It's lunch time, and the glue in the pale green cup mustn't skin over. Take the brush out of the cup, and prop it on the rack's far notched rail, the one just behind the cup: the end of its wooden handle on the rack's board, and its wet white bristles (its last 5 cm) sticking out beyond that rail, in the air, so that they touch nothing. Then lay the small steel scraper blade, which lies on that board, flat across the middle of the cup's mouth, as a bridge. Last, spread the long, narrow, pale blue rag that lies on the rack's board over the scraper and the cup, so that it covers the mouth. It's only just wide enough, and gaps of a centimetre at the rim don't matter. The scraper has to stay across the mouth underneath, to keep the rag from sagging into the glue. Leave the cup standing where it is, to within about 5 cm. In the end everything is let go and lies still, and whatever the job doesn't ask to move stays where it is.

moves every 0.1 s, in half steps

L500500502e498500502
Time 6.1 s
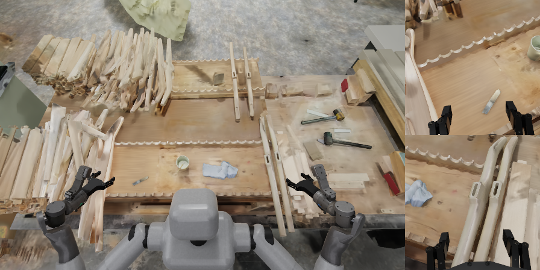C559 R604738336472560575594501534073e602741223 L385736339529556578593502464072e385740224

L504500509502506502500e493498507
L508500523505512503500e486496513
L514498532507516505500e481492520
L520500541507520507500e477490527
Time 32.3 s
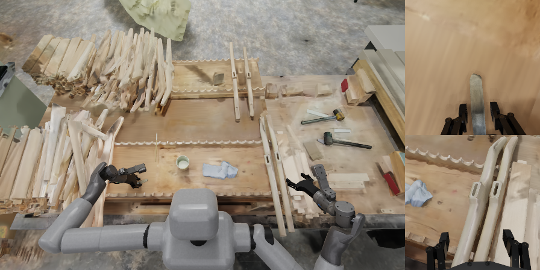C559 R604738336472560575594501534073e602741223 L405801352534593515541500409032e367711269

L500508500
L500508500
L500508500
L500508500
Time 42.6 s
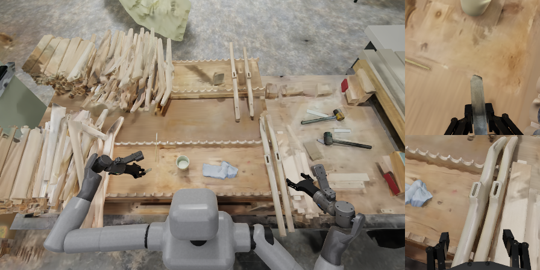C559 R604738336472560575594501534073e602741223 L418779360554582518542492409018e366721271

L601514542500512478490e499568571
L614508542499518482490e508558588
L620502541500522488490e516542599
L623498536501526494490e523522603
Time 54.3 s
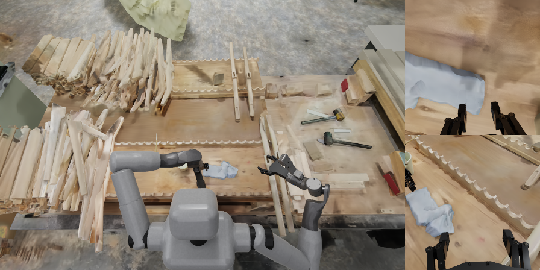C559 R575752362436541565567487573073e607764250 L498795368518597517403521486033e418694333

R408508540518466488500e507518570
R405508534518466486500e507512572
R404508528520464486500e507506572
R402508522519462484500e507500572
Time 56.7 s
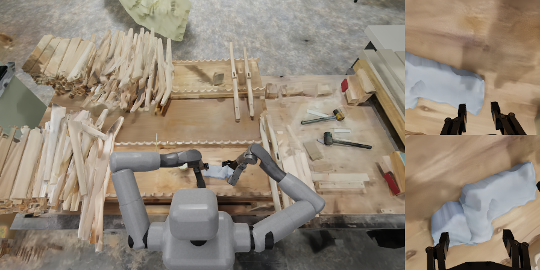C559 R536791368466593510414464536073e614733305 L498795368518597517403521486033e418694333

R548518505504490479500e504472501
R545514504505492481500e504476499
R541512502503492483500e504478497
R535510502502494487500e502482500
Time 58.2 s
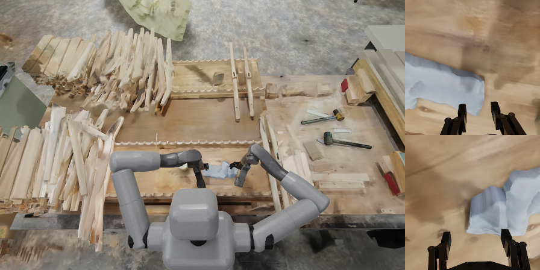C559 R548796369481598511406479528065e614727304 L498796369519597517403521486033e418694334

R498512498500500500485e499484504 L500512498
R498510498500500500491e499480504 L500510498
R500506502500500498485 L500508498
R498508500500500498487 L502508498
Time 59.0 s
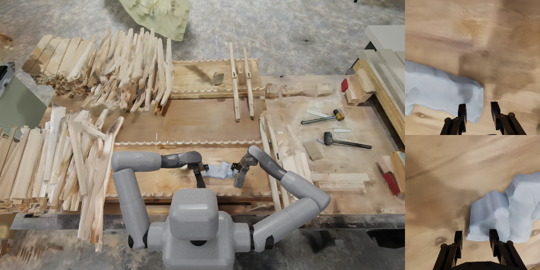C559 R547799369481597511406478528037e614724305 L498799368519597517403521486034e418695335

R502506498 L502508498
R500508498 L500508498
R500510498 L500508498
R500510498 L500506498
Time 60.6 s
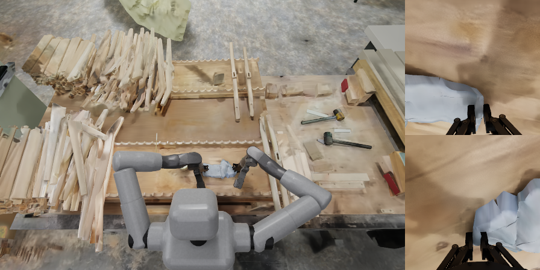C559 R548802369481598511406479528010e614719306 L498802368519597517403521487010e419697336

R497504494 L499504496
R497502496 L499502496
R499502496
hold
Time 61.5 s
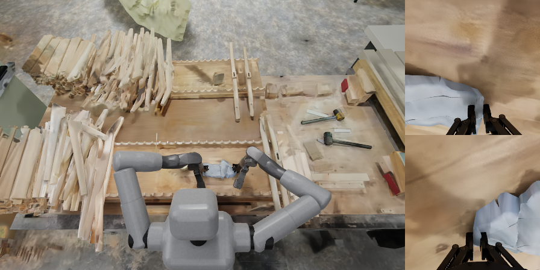C559 R547802368481598511406479528009e613719306 L498802368519597517403521487010e419697336

R500500500500500500491 L500502498500502500490
R500500500500500500491 L500502498500502500490
R500500500500500500492 L499502496498500500491
hold
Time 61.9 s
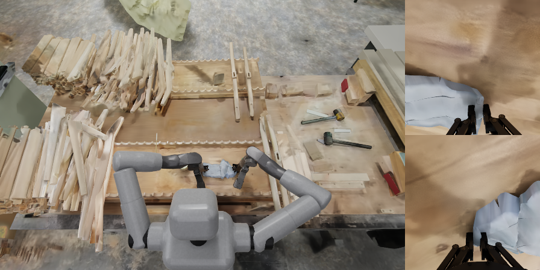C559 R547802368481598511406479528009e613719306 L498802368519597517403521487010e419697336

hold
hold
hold
hold
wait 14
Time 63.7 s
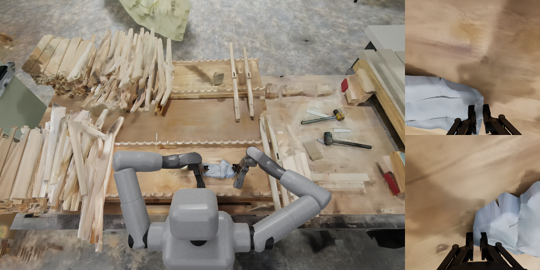C559 R547802368481598511406479528009e614719306 L498802368519597517403521487009e419697336

R498492498507498503492 L502492500
R495482497512498508492 L506484501
R496472499514498510492 L509474502502502498492
R497464505516498509492 L508466509
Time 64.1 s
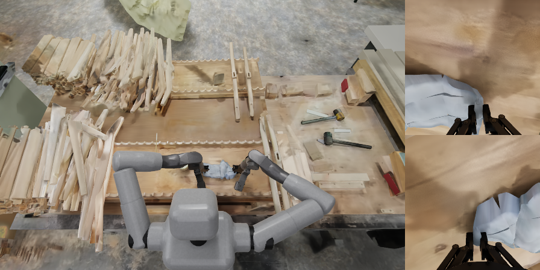C559 R546800367476596517407473525009e616719301 L499800367519597516403521487009e419696335

R495462507518496509492 L505464507503500495492
R495464507518496509492 L506464509503498493492
R495472505512498508492 L505472507
R495470507509498506492 L501472506503500493492
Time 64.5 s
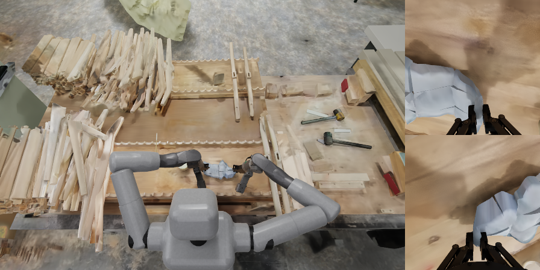C559 R545795367470593524408466520009e619720295 L499795368522596516404524487009e416694333

R496466509511496506492 L499468504502500491492
R494462511512496508492 L498464509502500491492
R494462509512498508492 L501462508502500491492
R494462509512498508492 L499462506504498489492
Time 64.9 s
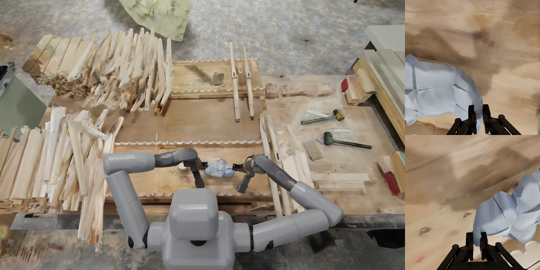C559 R543789367465589528410460515009e620720291 L499789368527595517405529487009e412693331

R496470509511496506492 L499470506504498491492
R498470509509498506492 L497470507502500491492
R496466509505498507492 L497466507504500489492
R494462509505498507492 L495464507504498487492
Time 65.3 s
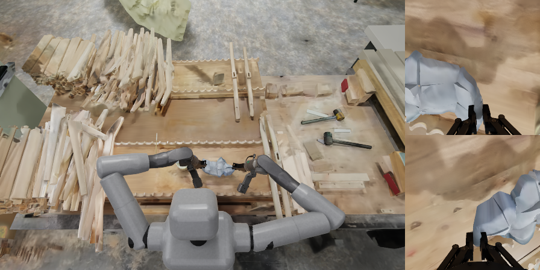C559 R541785367461587530411456512009e621720288 L498785368532593518407534487009e407692328

R496462513505500507492 L495464505504498487492
R496462511506500509492 L495462507504498487492
R496462511506498509492 L495462507504500489492
R498468511505498505492 L495470507504500491492
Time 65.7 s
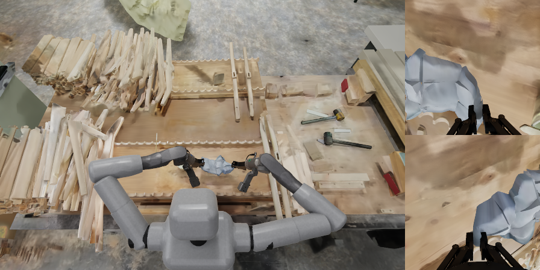C559 R540779367455584531414450509009e621719287 L496779368539590519410542486009e401693324

R496468513505500505492 L493470507504498489492
R492466512505500507492 L491468506504498489492
R492464512505498507492 L489464506504498489492
R492464512503498507492 L491464506504500487492
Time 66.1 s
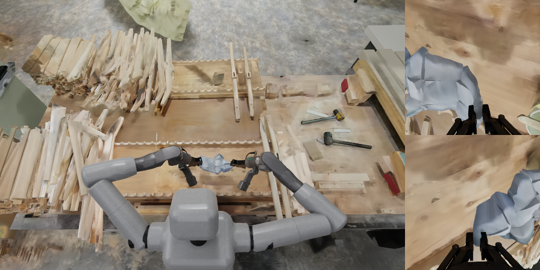C559 R537773368451581531416446507009e621719287 L494774368546587521414549486009e394694320

R492464514503500507492 L489464508504500487492
R490464512505498507492 L489466508504498487492
R494472509505498505492 L493472507504498491492
R488478512505498503492 L487480507503498493492
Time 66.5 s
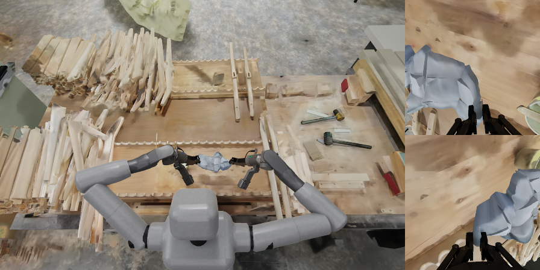C559 R535769369447579532418443505009e621718287 L492769369551583522417555486009e389695316

R478480514503498506492 L479482506503498495492
R474480515503498506492 L473484509503496495492
R476482515503498504492 L473484507503496493492
R474482513503498506492 L471484507503496493492
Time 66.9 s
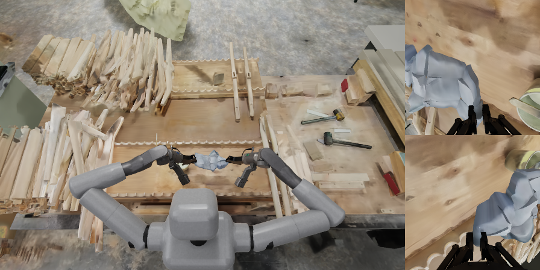C559 R530767370444577531420440503009e620717291 L487767369554581524420558485009e384698311

R474482515505498505492 L471484507503498493492
R478484512503498504492 L475484509
R478486512503498504492 L475486509501496496492
R476486515 L473488509503494495492
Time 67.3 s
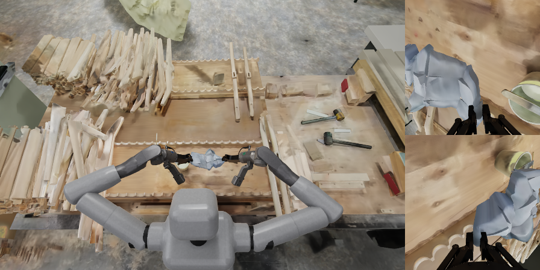C559 R525765371441575530421438501009e619717294 L483765370556580524421560484009e380700307

R474488515503498504492 L471490507503496495492
R472488513503496504492 L471490506
R474488513 L469490508502496498492
R472488513503498504492 L469488510504496497492
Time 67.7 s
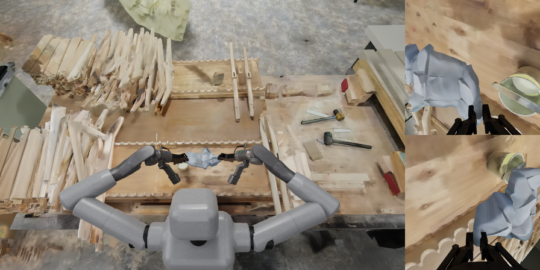C559 R519764373439574529423437499009e617716299 L476764370557578526423561483009e376703302

R472488513503496504492 L471488509503496495492
R478488514 L477490506
R478490514503498504492 L475492507
R476490513 L471492507502496498492
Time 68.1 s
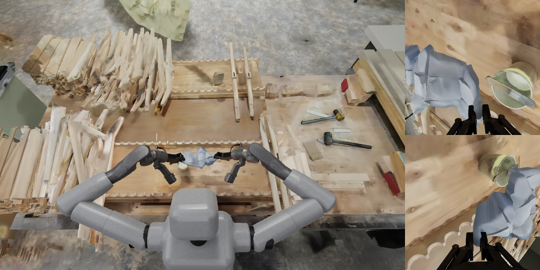C559 R513764374437573527424435497009e614715304 L471764371558577527424563482009e373706298

R474492513502498502492 L469492510502494498492
R472490513 L469494510
R472490515503498504492 L471492507504496497492
R472490515 L469492508
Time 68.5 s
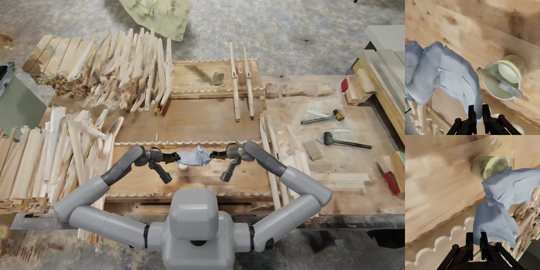C559 R508763376436572526425434495009e612715308 L465763372558576529426564480009e371709294

R474492515502498502492 L471494506
R478490512 L475494509
R478492514 L475494509502496500492
R474492515502498502492 L473494507
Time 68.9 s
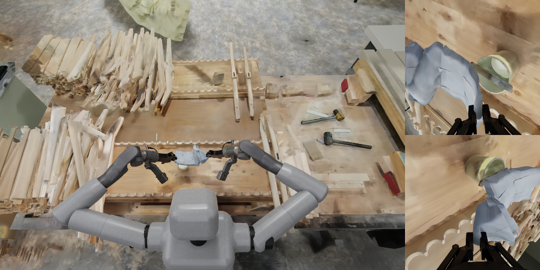C559 R503764377435572525425434494009e609714312 L460764372558576530426564480009e370711291

R472492513 L471494507502496500492
R476492513 L473494509
R480492514 L477494506502496498492
R482492514502498502492 L479496506
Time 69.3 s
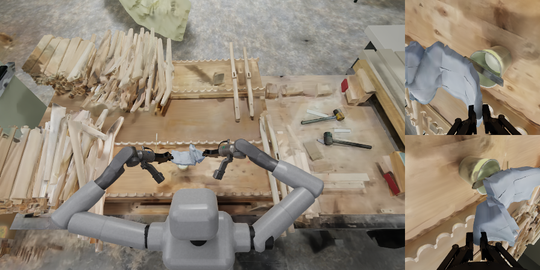C559 R498764378435572524425434493009e606714316 L456764373557576531427564478009e368714288

R482492512 L479496506
R484492511 L481496508
R486492513 L483494507502496500492
R488490512 L485494505
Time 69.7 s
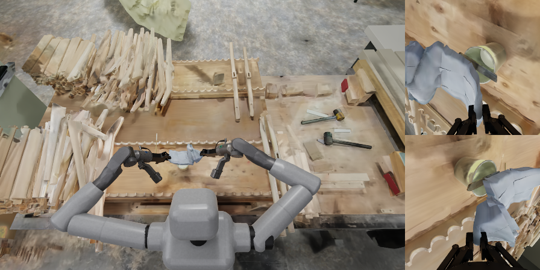C559 R495764379435572524425434492009e604713318 L452764373557576531427564477009e368715286

R488490510502500502492 L487494505
R492492510 L491496504
R494492509 L489496506
R494490509 L489494506
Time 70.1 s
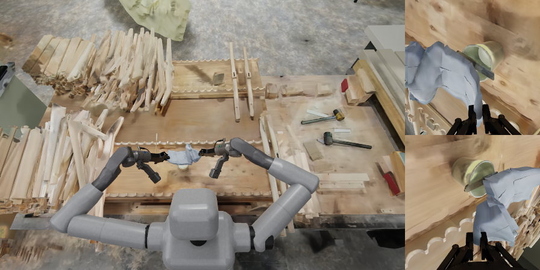C559 R493764379434572523425434492009e603713320 L451764373557576532427564477009e367716285

R492490510 L489494506
R492490512502500502492 L491494504
R494492509 L491496504
R494492509 L491496506502498500492
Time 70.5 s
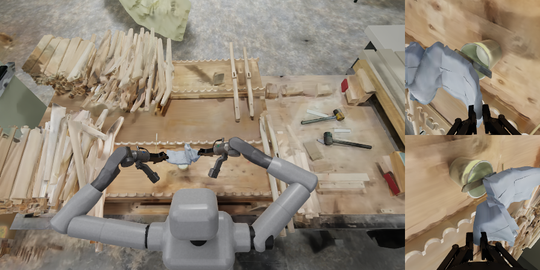C559 R491764379434572523425434491009e602713321 L449764373557576532427564477009e367717284

R494492509 L491494506
R494490509 L491494506
R494490509502500502492 L491494506
R494490511 L491496504
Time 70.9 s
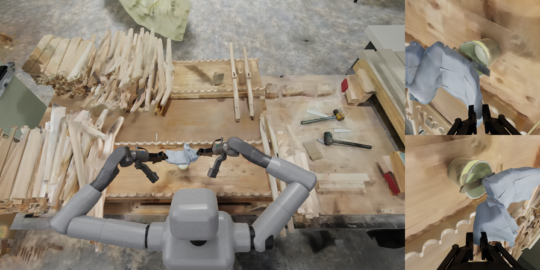C559 R490764380434572523425434491009e601713322 L448764374557576532427564477009e367717284

R494490509 L491496504502496500492
R494490509 L491494504
R494492509 L493494503
R494492509 L493494505
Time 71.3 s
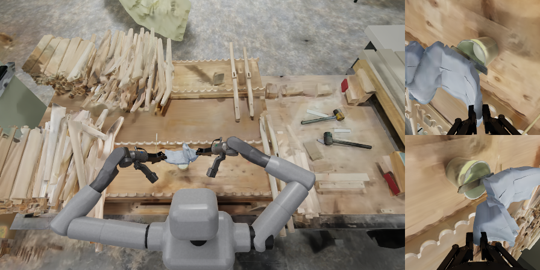C559 R489764380434572523425434491009e600713323 L447764374556576533427564476009e367718283

R496490509502500502492 L493494505
R498490509 L495494505
R500490508 L497496505
R500490508 L497494505
R500490508 L496494503
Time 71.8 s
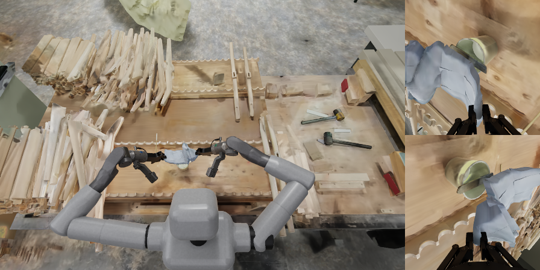C559 R489764380434572522425434491009e600713323 L446764374556576533427564476009e367718283

R500490508 L498496502
R501494504
R500496502
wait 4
R500504502 L500504500
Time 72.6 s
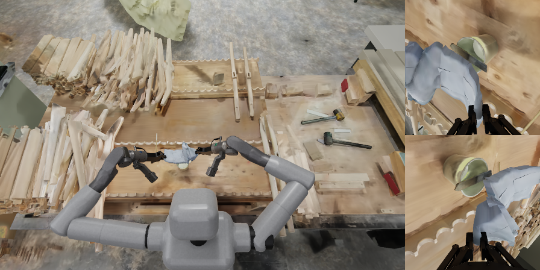C559 R489763381434571523426434490009e600713323 L446763374556575534428565476009e367718283

R500510502 L500510500
R502522502 L500520498
R504530501 L497528496
R506534499496502499492 L497532496
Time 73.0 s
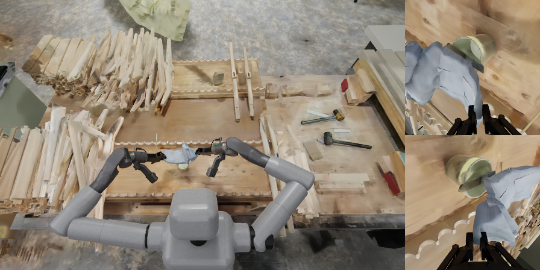C559 R489766382433571523426434490009e600715323 L446767375556575534427565477009e367719283

R504534499 L499534496
R504534501 L499534494
R504536501496500499492 L499532494
R504536499491502498492 L497532494
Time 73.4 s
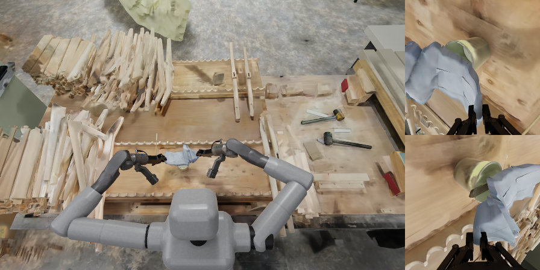C559 R489772382434571523426434491009e600716323 L445772375556575534427565477009e367720282

R504534499489504498492 L497532496
R504534499489504498492 L497534494
R506536499487504498492 L495534495
R504536497486504499492 L495534495
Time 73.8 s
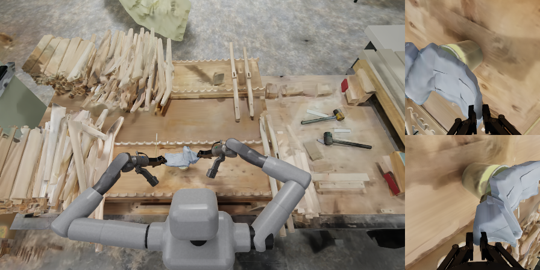C559 R490778382435573519425434499009e598718325 L445778374556575534427565477009e366721282

R504536499483504497492 L497532496
R504536497483502497492 L497534496
R501536496483500497492 L497534496
R499538494481500497492 L500532498
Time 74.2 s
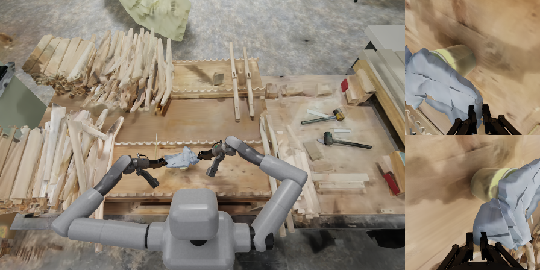C559 R491783382436576512425435506009e596720327 L445783374557575534428565477009e366721282

R497536496483500497492 L500532500
R497536494485498497492 L502532500
R495534493485496497492 L506532499
R495528493487498496492 L506526499
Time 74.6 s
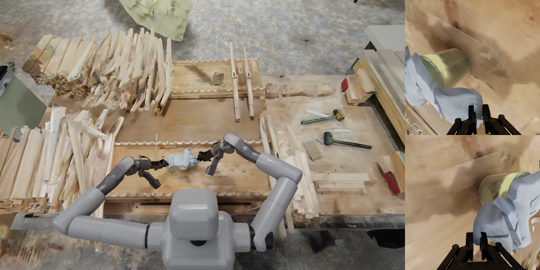C559 R490789382437577503423437513009e592722330 L446789374557575534428565477009e367721284

R495522495491498498492 L504520499e501510508
R497514496496500499518 L502512500498500500518e500512502
R500508498498500498518 L500506498498500500518
R501506496498500498514 L498504498498500500514
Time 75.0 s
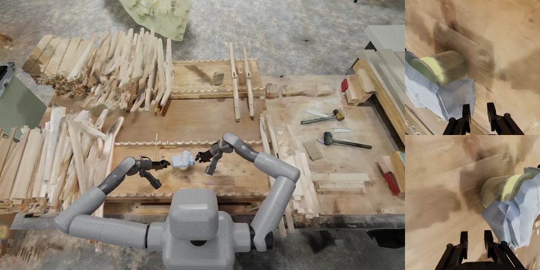C559 R489791382437578501423438514023e590722331 L446791375556576533427564477023e367722285

R499504496 L498504498
R500504498 L500504498
R500504498
hold
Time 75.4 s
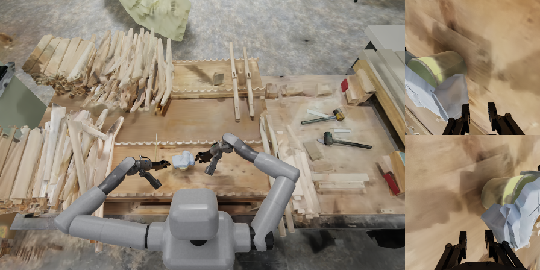C559 R489791381437578500423438514025e590722331 L446791375556576533427564476025e367722285

R511494502 L491492496
R517486505 L482486493
R522482510 L479480496
R520476508 L483476495
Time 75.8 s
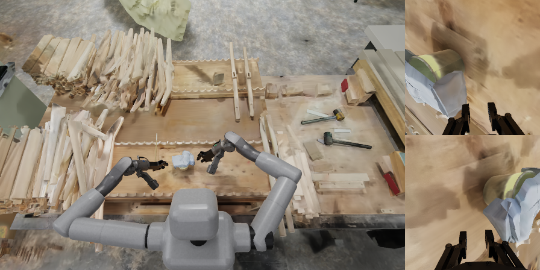C559 R492789382438578500423439515025e591721331 L443789373556576532427564476025e366723282

R518472509 L485472497
R514470510 L486472499
R514470510 L486472499
R516470507 L483472497
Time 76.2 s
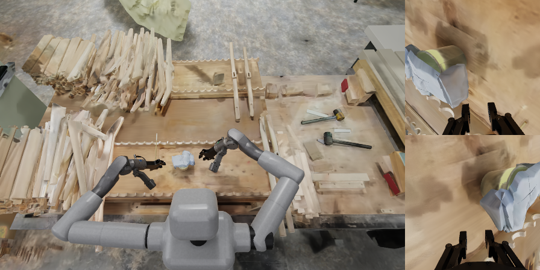C559 R495784383438578499422439515025e593719329 L440784372556576532427564476025e366724279

R516470509 L484470499
R511476506 L488478500
R509476506 L488478500
R511472506 L487474498
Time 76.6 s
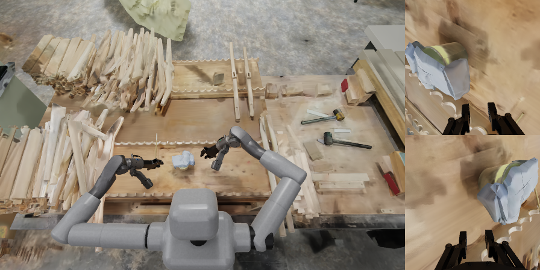C559 R498780384438578499422439515025e594717328 L438779371556576532427564476025e366725277

R512468508 L488470500
R507478507 L492482501
R503490504 L496492503
R500496500 L496498503
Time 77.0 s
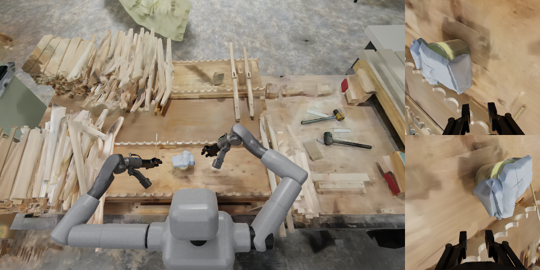C559 R499777384438578500423438515025e594716328 L437776371556576533427564476025e366725276

R500496500 L496498503
hold
hold
hold
